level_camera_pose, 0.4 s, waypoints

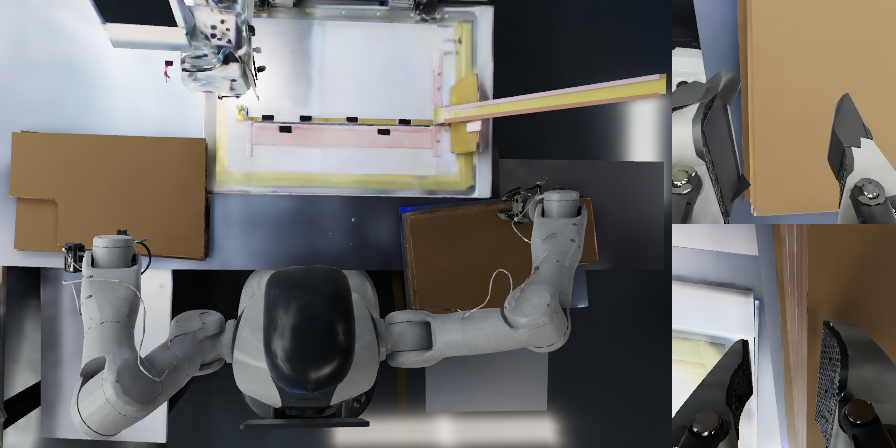R 550 1358 52, -15 98 11, 8 12 -99, 29. L -495 1255 -62, -29 96 6, 3 -5 100, 37. Camera 1421, 4 100 0, 100 -4 0
R638840263485598511508512401029 L376814235471596506503495600037

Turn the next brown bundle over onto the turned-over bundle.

R637836263485598511508512401030 L376815234471596507503494600036
